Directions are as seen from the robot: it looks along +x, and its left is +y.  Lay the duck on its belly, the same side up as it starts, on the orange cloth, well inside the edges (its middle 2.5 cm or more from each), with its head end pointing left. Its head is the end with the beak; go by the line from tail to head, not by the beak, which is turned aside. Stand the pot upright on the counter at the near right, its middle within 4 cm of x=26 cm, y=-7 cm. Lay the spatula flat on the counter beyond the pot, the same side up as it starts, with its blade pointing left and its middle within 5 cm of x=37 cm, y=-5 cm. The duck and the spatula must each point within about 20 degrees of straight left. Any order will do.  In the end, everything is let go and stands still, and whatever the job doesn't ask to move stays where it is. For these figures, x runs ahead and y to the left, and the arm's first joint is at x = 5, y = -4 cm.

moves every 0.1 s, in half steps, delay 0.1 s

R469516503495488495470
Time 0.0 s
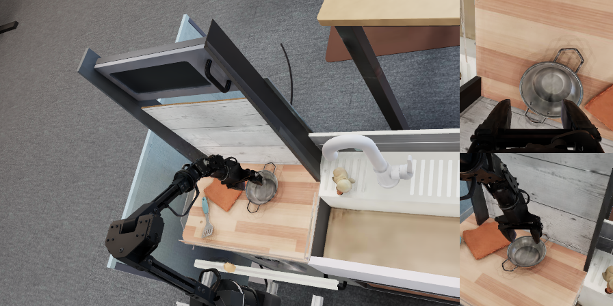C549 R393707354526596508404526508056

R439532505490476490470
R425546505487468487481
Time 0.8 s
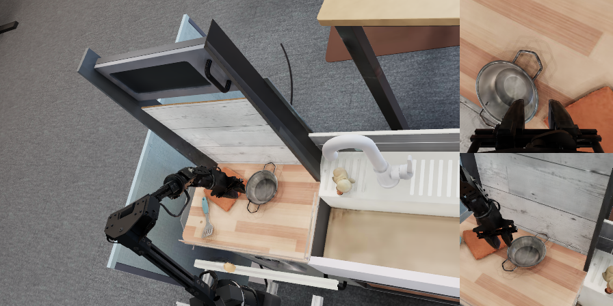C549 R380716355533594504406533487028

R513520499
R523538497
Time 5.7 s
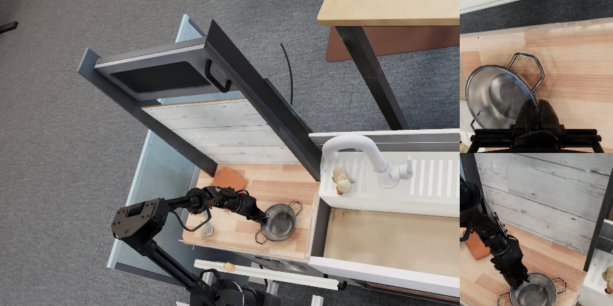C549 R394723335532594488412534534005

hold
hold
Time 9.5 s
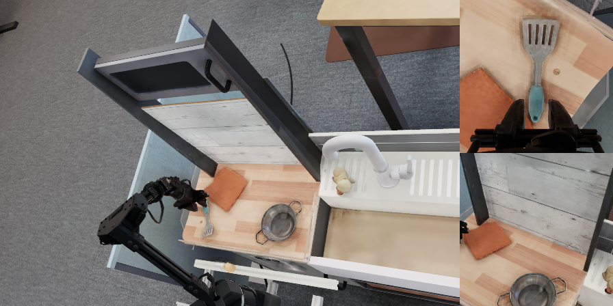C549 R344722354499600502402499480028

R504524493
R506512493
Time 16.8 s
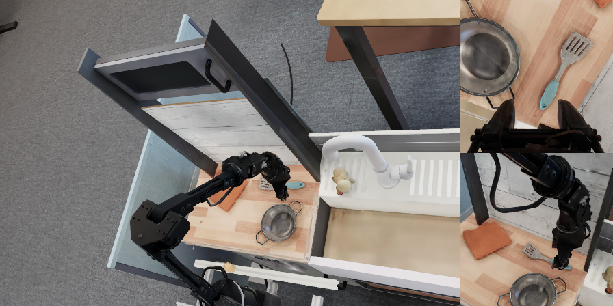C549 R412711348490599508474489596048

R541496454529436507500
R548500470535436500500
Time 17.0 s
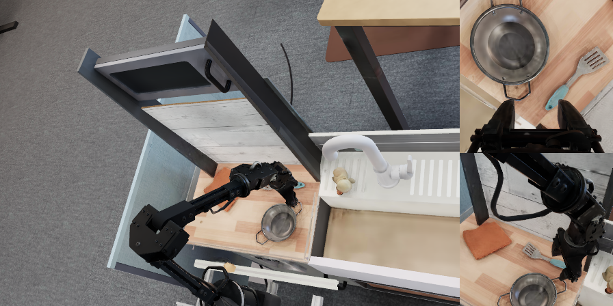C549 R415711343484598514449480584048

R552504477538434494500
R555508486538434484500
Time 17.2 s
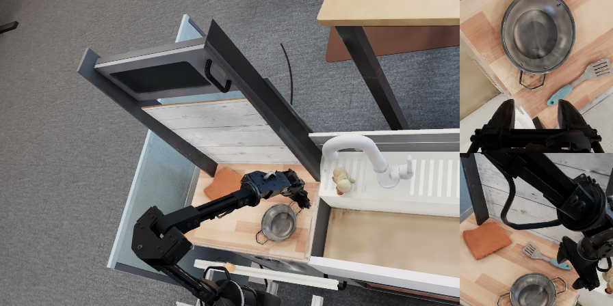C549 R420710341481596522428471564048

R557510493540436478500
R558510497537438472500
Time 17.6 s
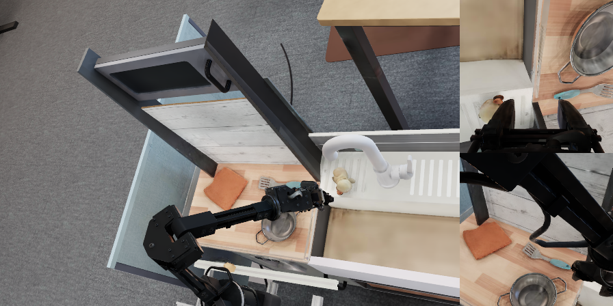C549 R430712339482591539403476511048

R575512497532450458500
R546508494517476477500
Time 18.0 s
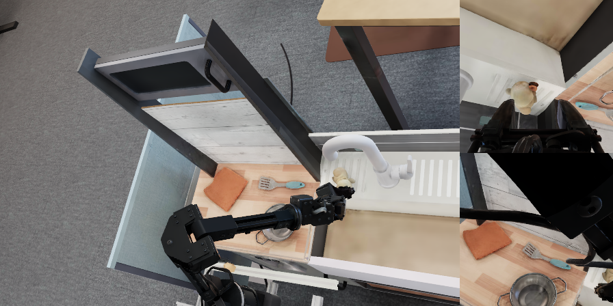C549 R441714338490586550402500480048

hold
hold
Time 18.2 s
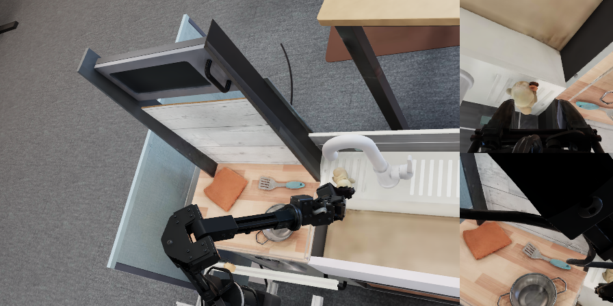C549 R441714338490586550402500480048

R504512528
R508524555
R508530565
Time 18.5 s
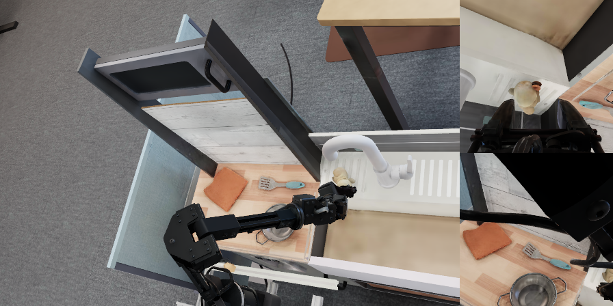C549 R443715340490585551402500482048

R499532567
R495530556
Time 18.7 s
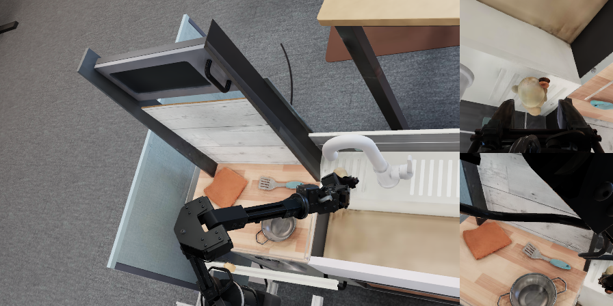C549 R443718347490585551402500481048

R494528546
R492526535
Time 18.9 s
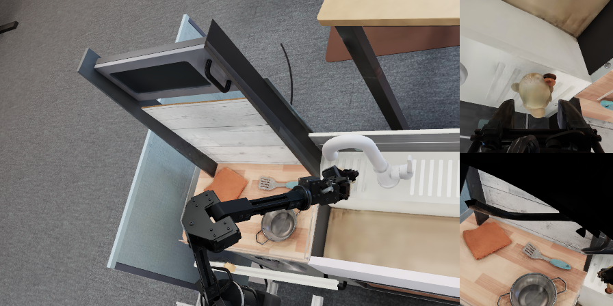C549 R443721352490585551402500481048

R494524525
R497514514
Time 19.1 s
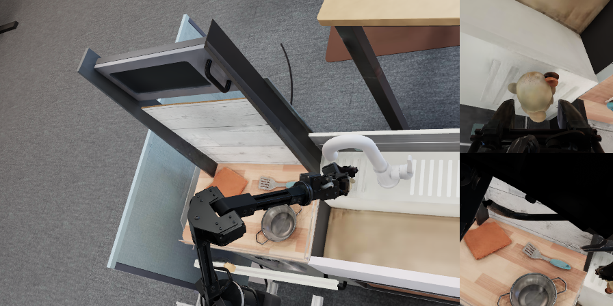C549 R443723355490585551402500481048

R499506506
R501500506
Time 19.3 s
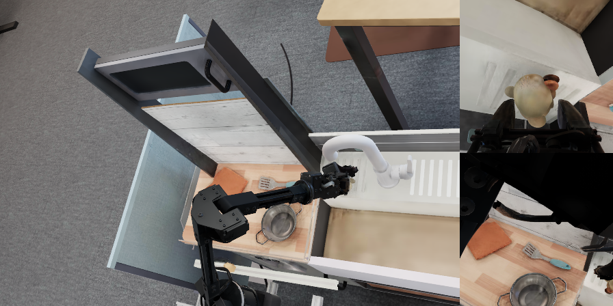C549 R442724355489586551402499481048

R501498504
R501498504
R501500504
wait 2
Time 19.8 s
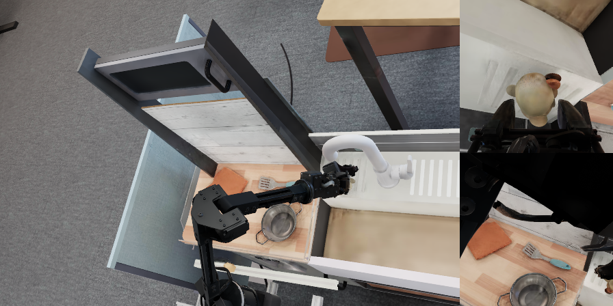C549 R443724356490585551402500481048

hold
hold
R500500500500500500468
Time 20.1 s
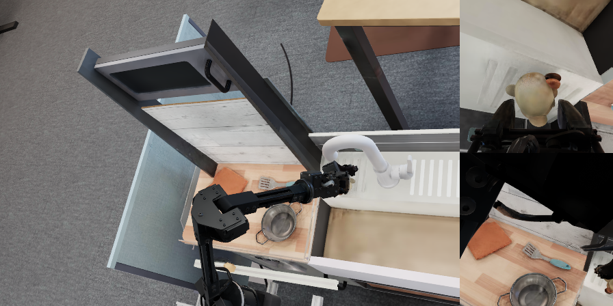C549 R443724356490585551402500481048

R500500500500500500468
R500498500500500500479
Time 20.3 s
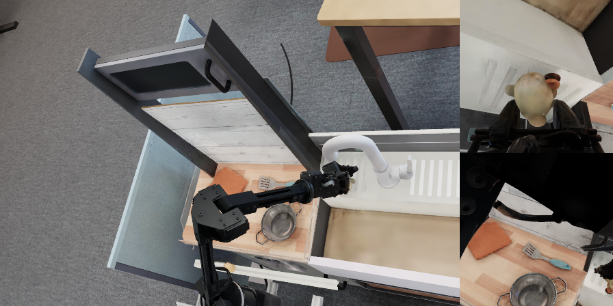C549 R443724356490585551402500481033

R500500500500500500490
R500500500500500500490
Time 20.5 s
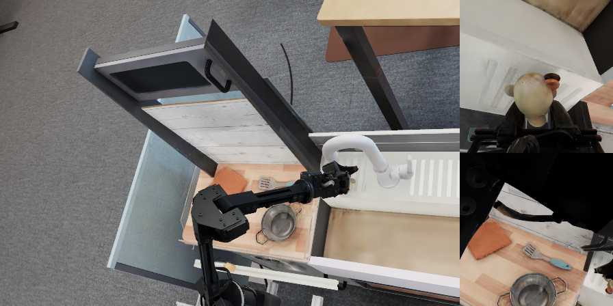C549 R443724356490585551402500481027

R500500500500500500490
R501490496
R502480492
R500472471
R501466451
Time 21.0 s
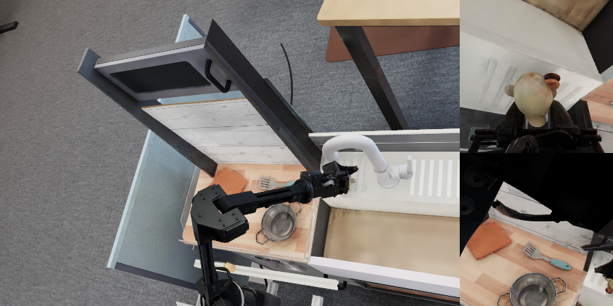C549 R443723356491585551402500482027

R494456435
R491454424
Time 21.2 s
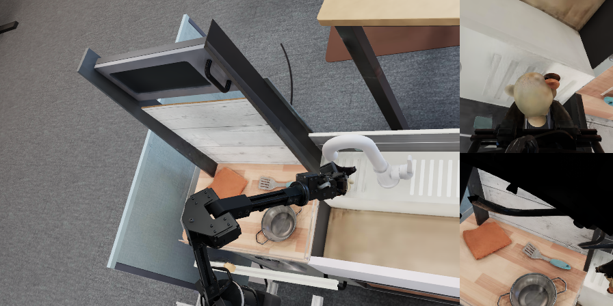C549 R442719352491585551402500482027

R486456437
R485462449
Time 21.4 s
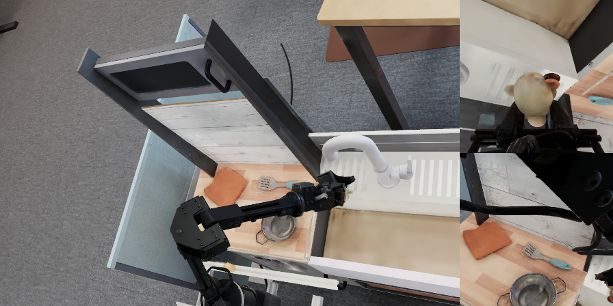C549 R442715345491585551401500483027

R488478471
R497490485
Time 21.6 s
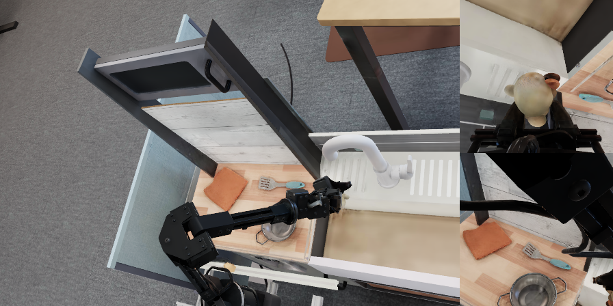C549 R440712342492585552401500483027

R497498493
R497500493
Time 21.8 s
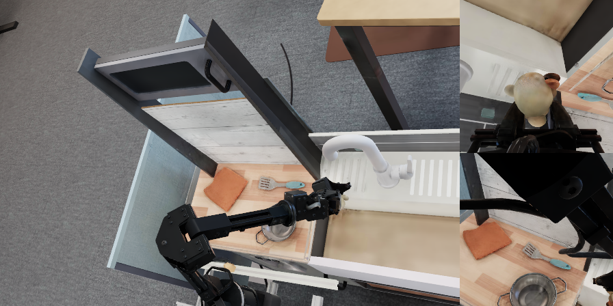C549 R440711341492585552401501483027

R497500493
R497500493
R499498496
hold
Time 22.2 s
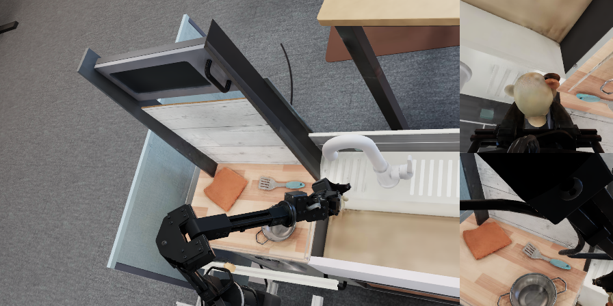C549 R440712341491585551401500483027

hold
hold
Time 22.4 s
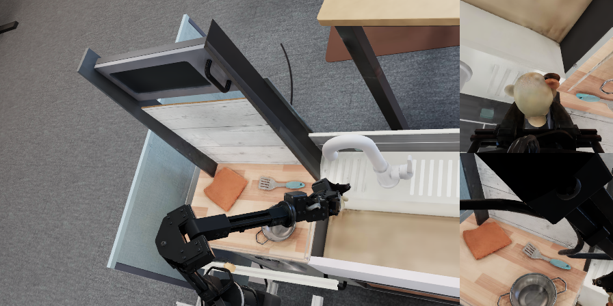C549 R440711341491585551401500483027

hold
R465498502487514520490
R431496505475528537490
R412492509464538543490
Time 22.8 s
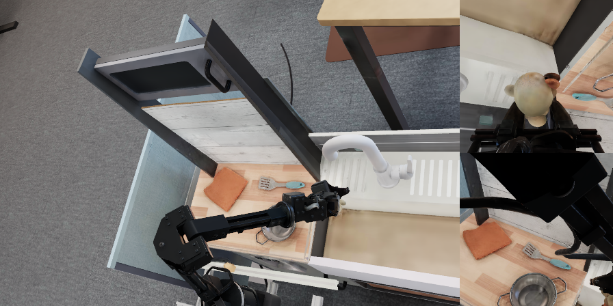C549 R437711339488587547401490492027

R404492517455540543490
R411492521450542532490
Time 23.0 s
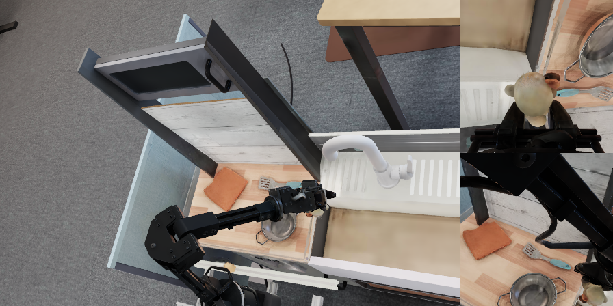C549 R428711340479590537404473510027

R417494522446542520490
R420496527447544506490
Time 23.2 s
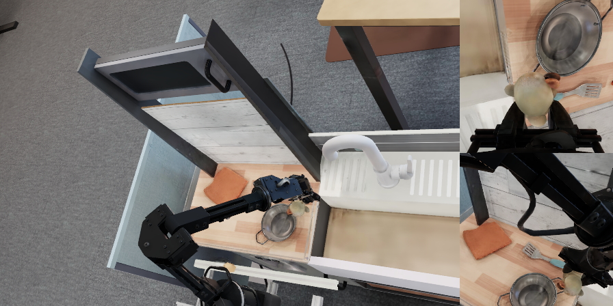C549 R419711341472593523412466533027

R425498530447546498490
R426496534454544485490
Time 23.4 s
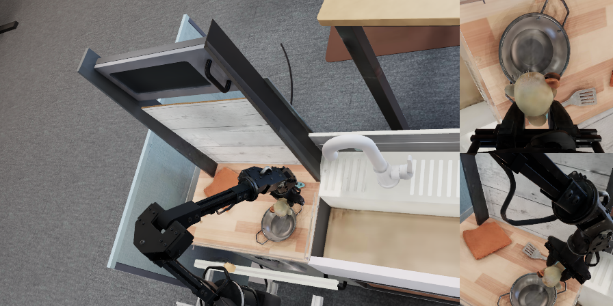C549 R411711342472596508422473556027

R432498536459546474490
R428500535467548466490
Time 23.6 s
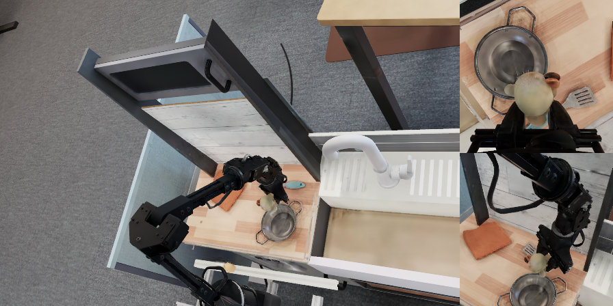C549 R405710344479598496433489574027

R428500535475548457490
R425502534486546452490
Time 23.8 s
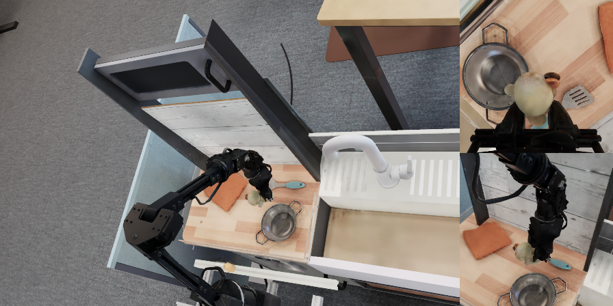C549 R399710347491599487450506586027

R422502536496546446490
R418502537512546445490
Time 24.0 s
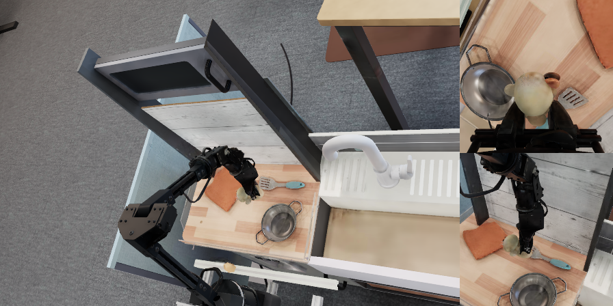C549 R392709350506598483471518594027

R415504538525544444490
R407512538539540447490
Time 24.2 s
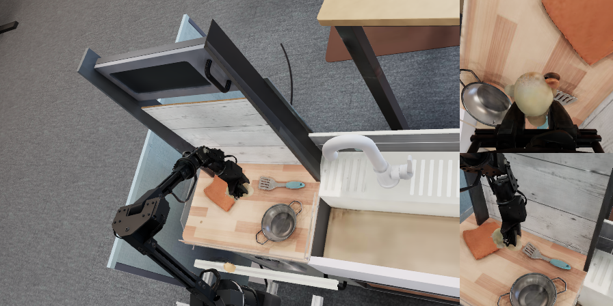C549 R386709353523596485494517598027

R400520543548536450490
R417544532532520468490
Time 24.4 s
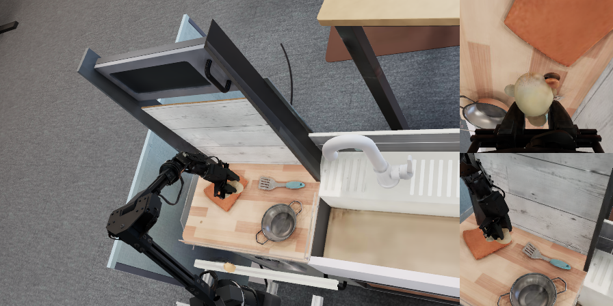C549 R378710357540591494514501599027

R437566523513506487490
R469558511505502495490
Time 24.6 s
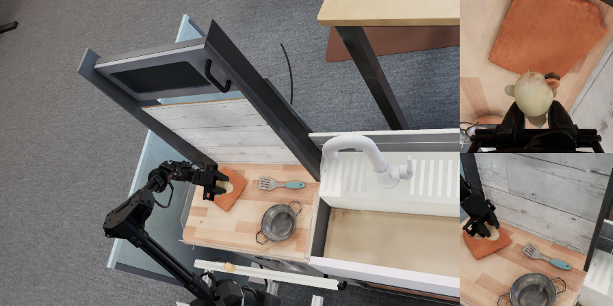C549 R370714360549587499518491598027

R484540507
R490520506
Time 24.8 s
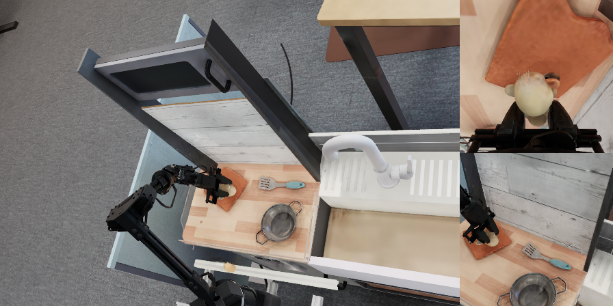C549 R369719360551586498520491598027

R490508506
R489506504
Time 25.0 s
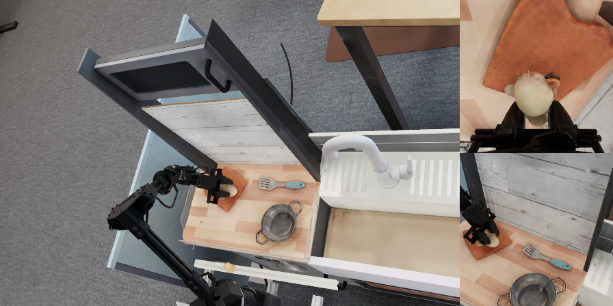C549 R369720361551586498520490597027

R491504504
R491504504
R491504504
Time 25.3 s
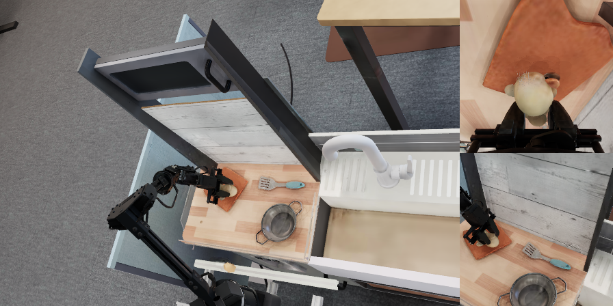C549 R369720361551586498520490597027

R493504503
R495502503
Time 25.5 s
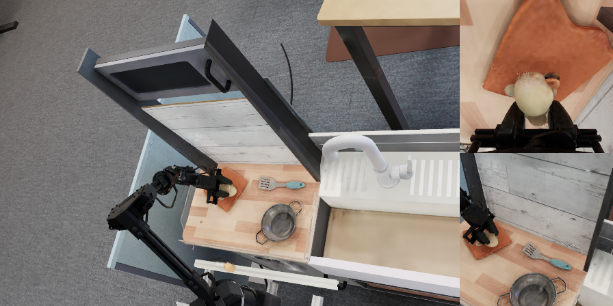C549 R368721361551586499520490597027

hold
hold
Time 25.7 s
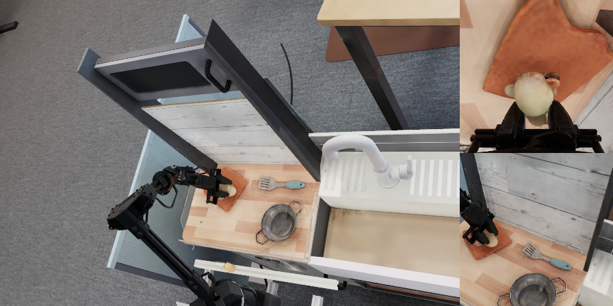C549 R368721361551586499520489597027

hold
hold
R500500500500500500530
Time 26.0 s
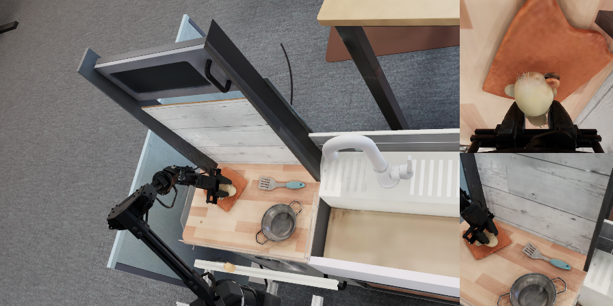C549 R368721361551586499520489597027

R500500498498500500530
R500500500498500500522
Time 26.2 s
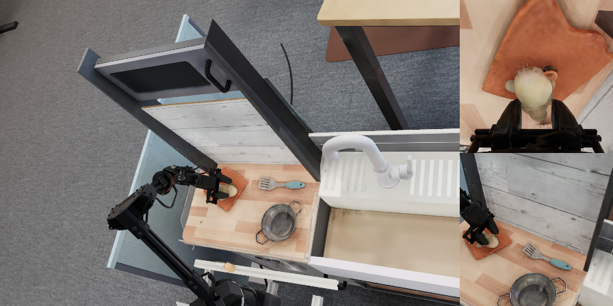C549 R368721361551586499520489597042

R500500500500500500505
hold
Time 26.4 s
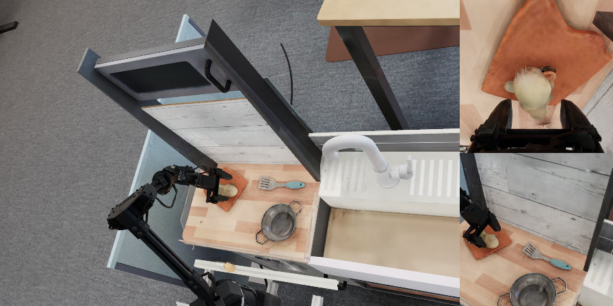C549 R368721362551586499520489597054

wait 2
R502478500
R500456502
R497434495
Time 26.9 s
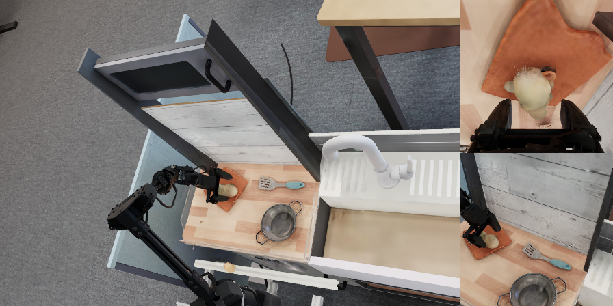C549 R368720362551586499519489597054

R496416491
R494422474
